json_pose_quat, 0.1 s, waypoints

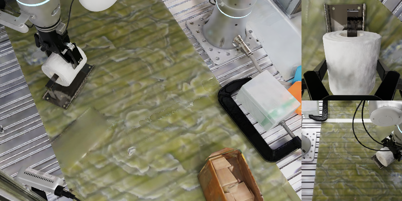R 592 -86 103, 1 0 -100, 59 -81 1, 91. Camera 629 540 990, -23 -38 -90, -88 47 3
{"arm": {"position": [0.592, -0.086, 0.103], "rotation": [0.003, 0.951, 0.308, 0.004], "gripper": 0.091}}

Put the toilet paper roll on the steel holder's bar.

{"arm": {"position": [0.598, -0.080, 0.101], "rotation": [0.003, 0.951, 0.311, 0.001], "gripper": 0.077}}
